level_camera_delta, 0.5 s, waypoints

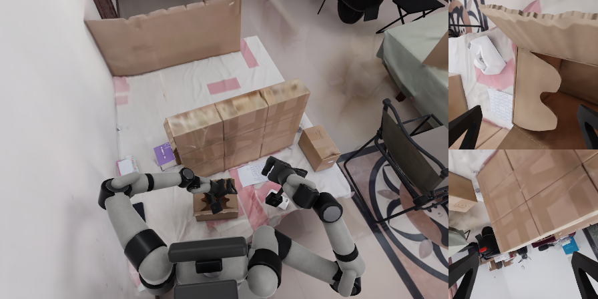R 173 751 410, -4 63 78, -91 -35 24, 89. L -10 1064 428, 62 78 -3, -77 61 -17, 89. Camera 1228, -2 84 54, 100 2 0

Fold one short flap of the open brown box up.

L531496500500500500501
